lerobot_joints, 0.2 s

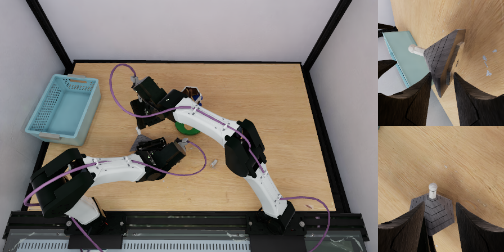R joints 52 132 120 -40 -2 23, 338 157 135, 36 52 -78, 56 -79 -27, 44. L joints -56 89 40 -15 -49 25, 263 159 85, 79 19 -59, -54 -26 -80, 31. Camera -152 0 963, 50 -1 -87, 0 -100 1
{"right_j1.pos": 52.1, "right_j2.pos": 131.9, "right_j3.pos": 120.0, "right_j4.pos": -39.8, "right_j5.pos": -2.4, "right_j6.pos": 22.5, "right_grip.pos": 50, "left_j1.pos": -56.3, "left_j2.pos": 88.7, "left_j3.pos": 40.0, "left_j4.pos": -15.5, "left_j5.pos": -48.9, "left_j6.pos": 24.6, "left_grip.pos": 35}

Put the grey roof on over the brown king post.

{"right_j1.pos": 52.1, "right_j2.pos": 131.9, "right_j3.pos": 120.1, "right_j4.pos": -39.9, "right_j5.pos": -2.4, "right_j6.pos": 22.4, "right_grip.pos": 50, "left_j1.pos": -57.1, "left_j2.pos": 90.5, "left_j3.pos": 41.0, "left_j4.pos": -10.5, "left_j5.pos": -54.1, "left_j6.pos": 25.7, "left_grip.pos": 0}
